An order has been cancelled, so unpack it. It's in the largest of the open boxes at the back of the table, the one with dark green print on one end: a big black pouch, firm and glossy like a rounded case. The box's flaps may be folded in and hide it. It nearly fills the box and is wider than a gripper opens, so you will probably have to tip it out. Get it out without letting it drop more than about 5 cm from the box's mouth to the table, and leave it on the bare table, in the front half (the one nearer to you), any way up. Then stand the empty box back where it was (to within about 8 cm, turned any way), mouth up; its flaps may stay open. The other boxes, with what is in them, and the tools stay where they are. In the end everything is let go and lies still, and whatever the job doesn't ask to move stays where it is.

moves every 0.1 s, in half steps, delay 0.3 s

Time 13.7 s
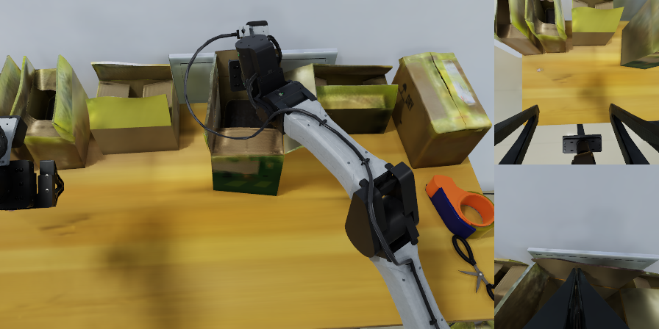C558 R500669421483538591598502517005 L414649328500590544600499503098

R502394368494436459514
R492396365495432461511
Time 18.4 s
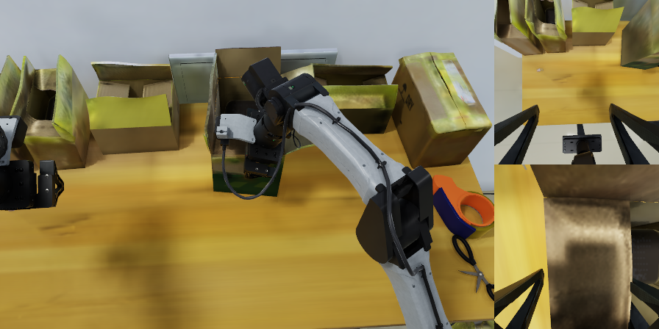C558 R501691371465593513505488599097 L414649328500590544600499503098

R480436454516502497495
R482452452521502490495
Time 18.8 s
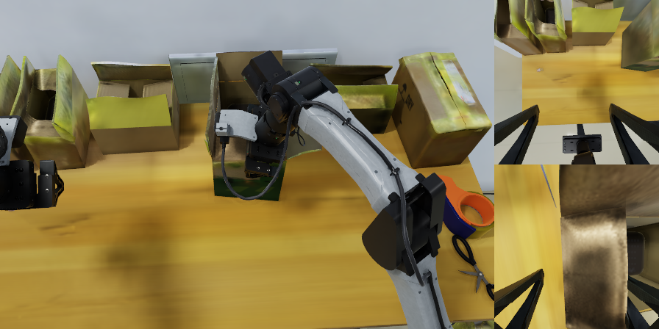C558 R501682365465593514505487599096 L414649328500590544600499503098

R499510512545522446474
R502510520551528442482
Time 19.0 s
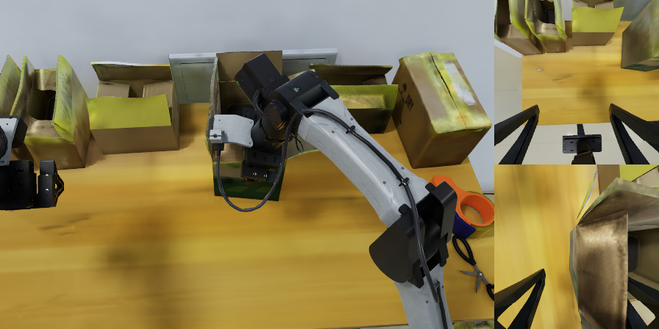C558 R499677360467593518503482598088 L414649328500590544600499503098

R500518526555534443470
R500528526557538443478
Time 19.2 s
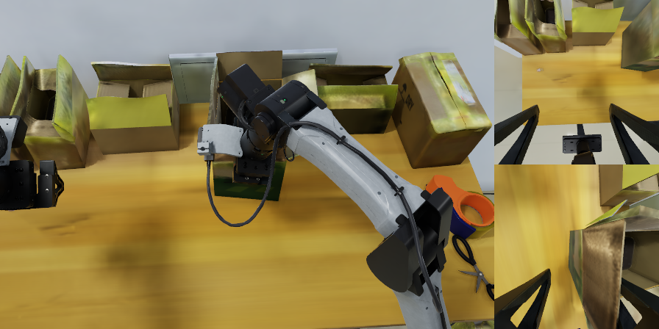C558 R497677357476594526501474596072 L414649328500590544600499503098

R500528526559536449469
R498520526560534455479
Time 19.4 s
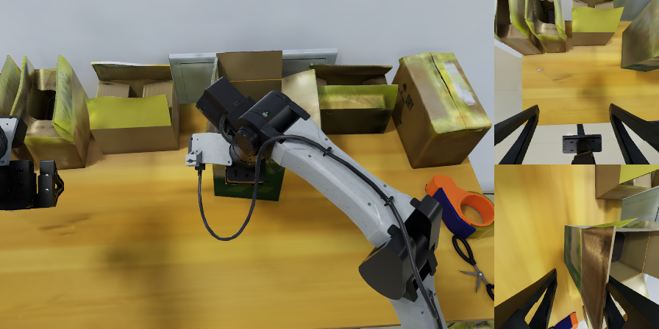C558 R496676356490592538500462593053 L414649328500590544600499503098

R502508524553528469481
R502506522544520480490
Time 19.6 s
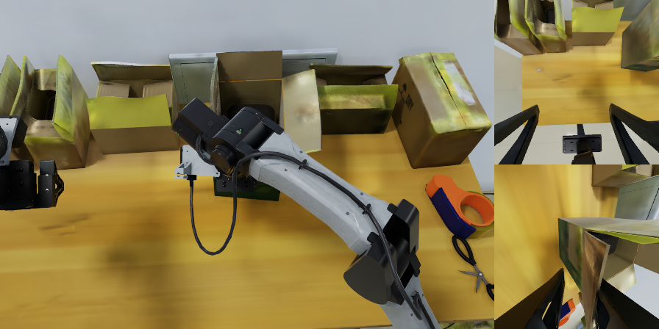C558 R495678356505587549499451587032 L414649328500590544600499503098

R495514514541512488488
R486524503543508490494
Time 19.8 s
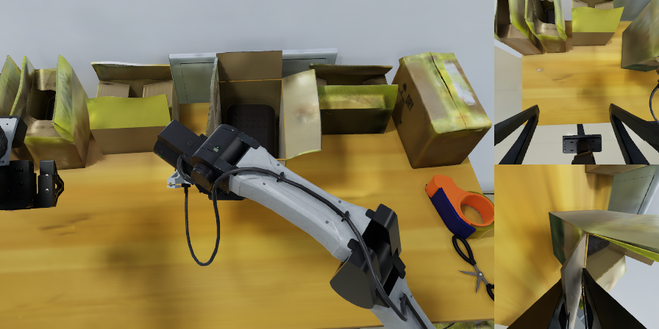C558 R495679357517579559499440580015 L414649328500590544600499503098

R483524488551504491500
R477524484557502491500
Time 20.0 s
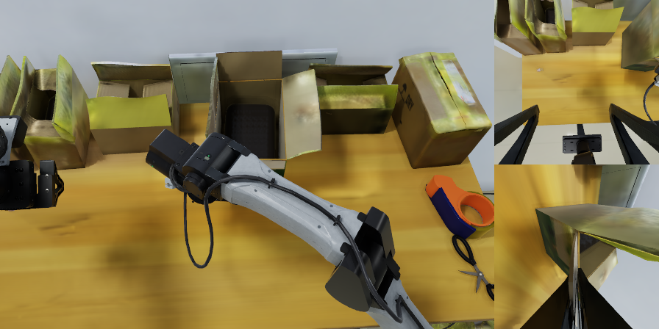C558 R495678358523571567500431573004 L414649328500590544600499503098

R486516475561500489500
R491510467559500489498
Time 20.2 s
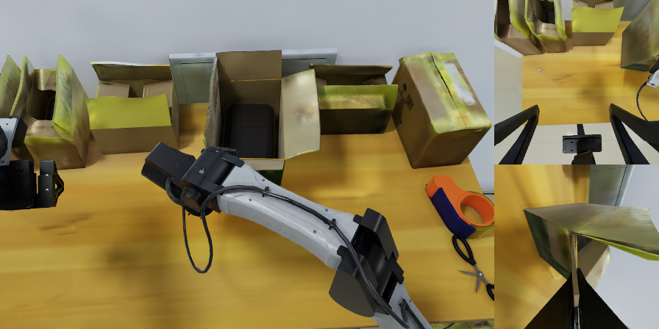C558 R494678359525561575500422563002 L414649328500590544600499503098

R494490459543498490498
R494470453529498491498
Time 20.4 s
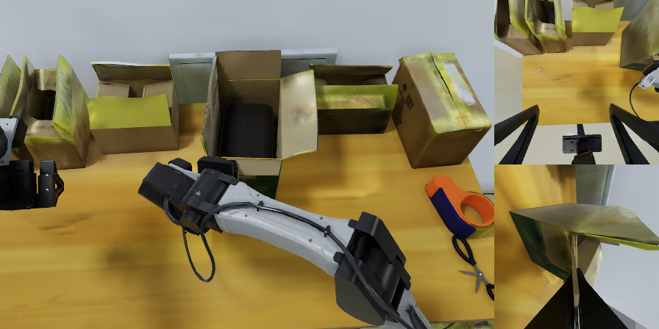C558 R492679359526546585500412547002 L414649328500590544600499503098

R494460459517498491498
R495452467513498493498
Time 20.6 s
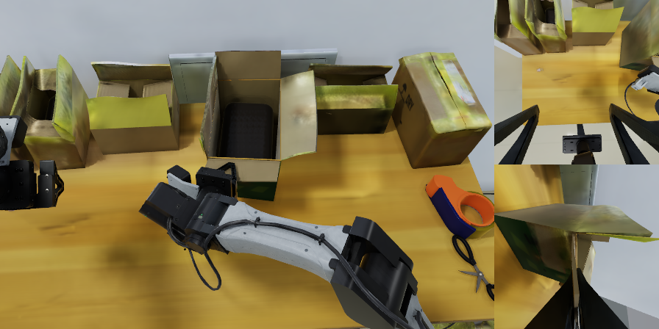C558 R492680357526531591499405532002 L414649328500590544600499503098

R498452478510502497498
R501454486512502499498
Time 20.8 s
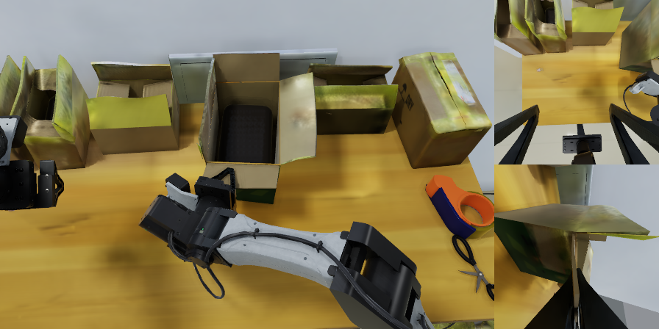C558 R491680354525526593497404528002 L414649328500590544600499503098

R501454494514504503498
R500456496514504501498
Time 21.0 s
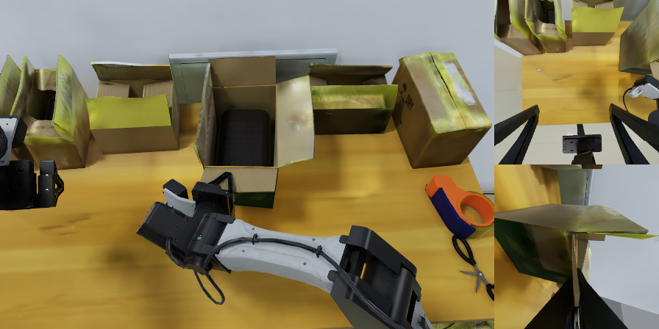C558 R490680352524526593495404528002 L414649328500590544600499503098

R500456496514504501498
R500456496514504501498
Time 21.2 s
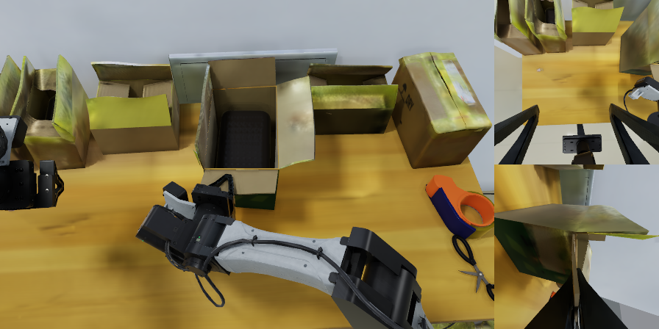C558 R491680351524527593494404529002 L414649328500590544600499503098

R500456496514504501498
R502458498512504501498
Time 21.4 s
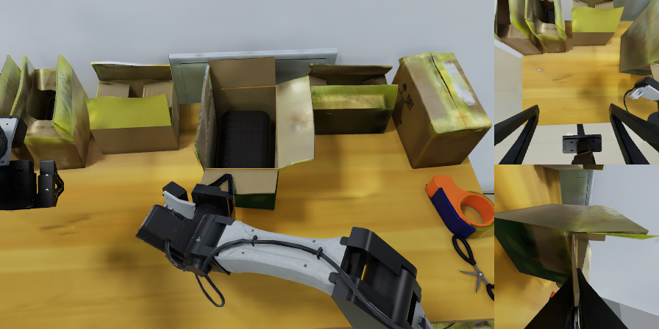C558 R491680351524527593494404529002 L414649328500590544600499503098

R502464500510504501498
R502474502508502503498
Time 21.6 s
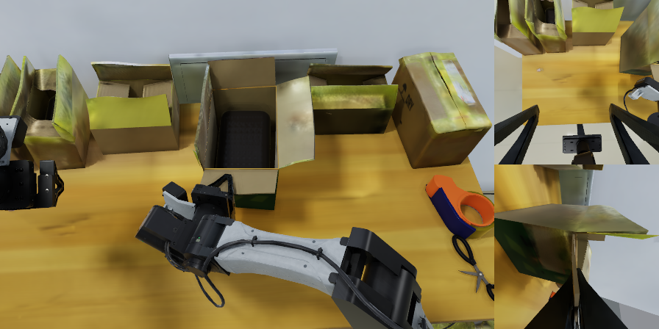C558 R490679351524526593494404528002 L414649328500590544600499503098

R504478504508504505498
R506480503508504503498
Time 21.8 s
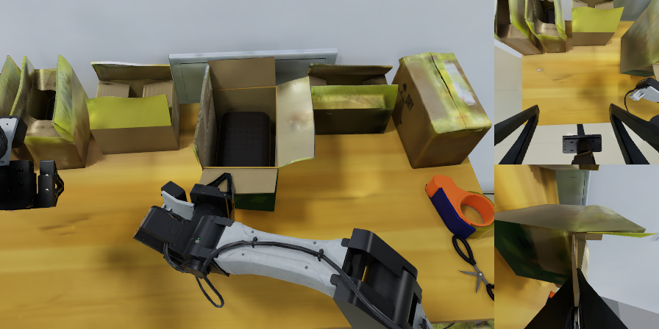C558 R490677350525524594493404527002 L414649328500590544600499503098

R506482503508504503498
R506486503506504503498
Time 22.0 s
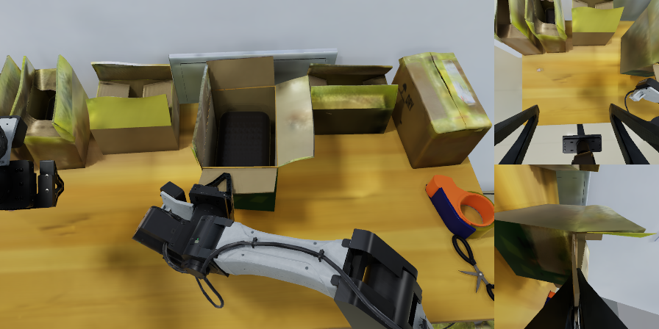C558 R490677350524524594493404527002 L414649328500590544600499503098

R504492502
R502496502
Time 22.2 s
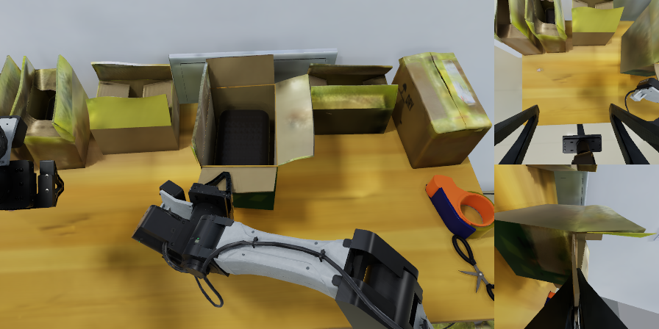C558 R490676350524524594494404526002 L414649328500590544600499503098

hold
hold
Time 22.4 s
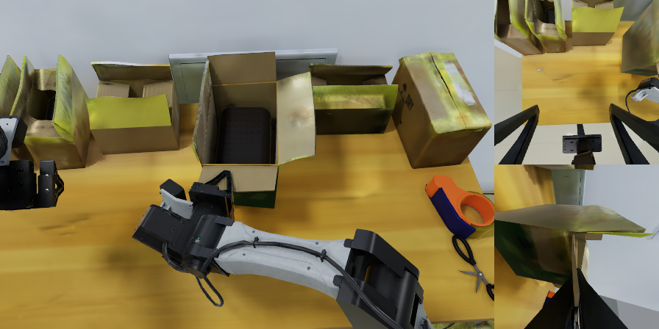C558 R490675350525522594494403524002 L414649328500590544600499503098

hold
hold
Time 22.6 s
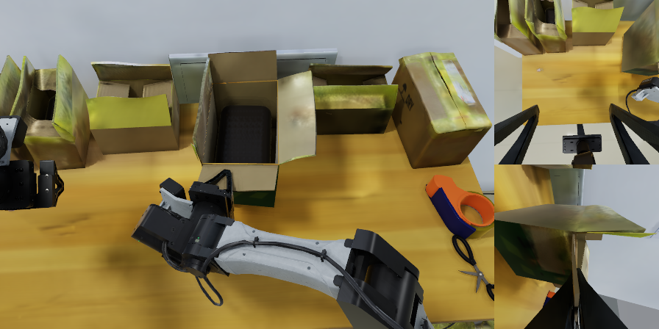C558 R490674350525521594494403523002 L414649328500590544600499503098

hold
R506496480500494500498
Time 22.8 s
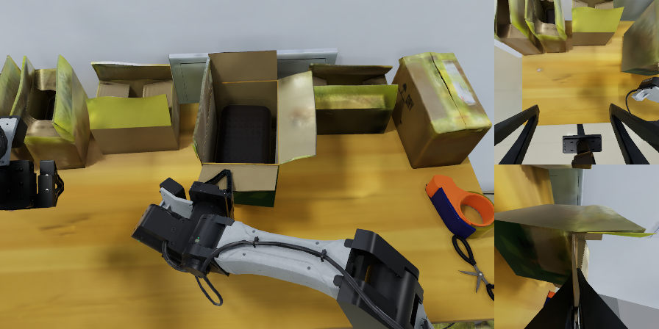C558 R490674350525521594495403523002 L414649328500590544600499503098

R512488461500490502498
R534478415499476506498
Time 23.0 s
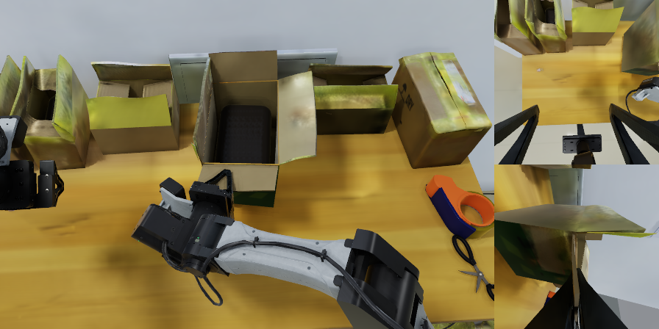C558 R490674350525521594495403523002 L414649328500590544600499503098

R547476378497462510498
R560484367493450515498
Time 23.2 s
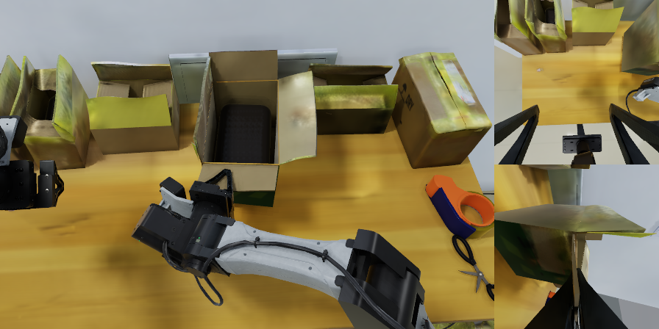C558 R491673350525521595497403522002 L414649328500590544600499503098

R563494377488442519498
R557516405484438521498
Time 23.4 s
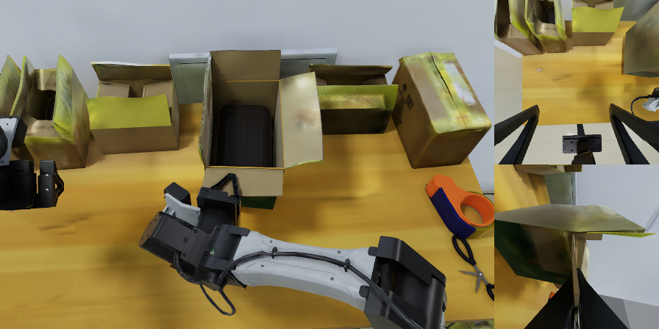C558 R494669343518520596502402520002 L414649328500590544600499503098

R545536424480434518498
R525552442476430518498
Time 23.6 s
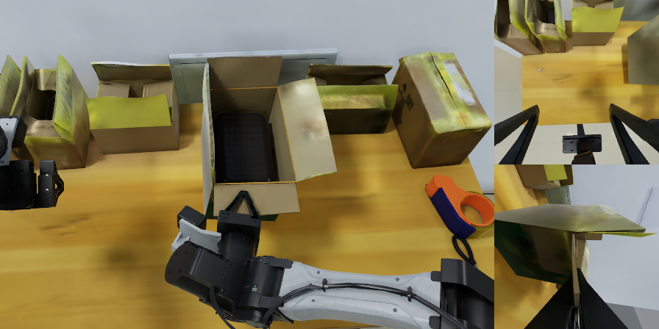C558 R500663331504519598511402519002 L414649328500590544600499503098

R509558449472426520498
R492560453468422525498 L509508495501500492493
